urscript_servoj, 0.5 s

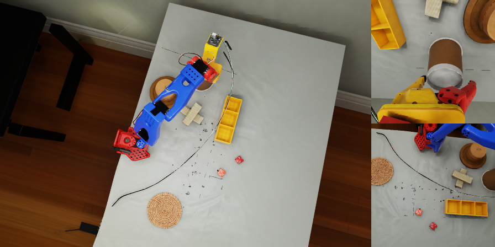R joints -61 25 -27 71 113, 137 258 92, 17 32 -93, -98 17 -12, 74. Camera 136 -7 800, -4 13 -99, 97 26 0
servoj([-1.0651, 0.4386, -0.4720, 1.2391, 1.9785])
rq_move(91)

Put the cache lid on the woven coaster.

servoj([-1.0969, 0.4025, -0.6862, 1.5067, 1.9658])
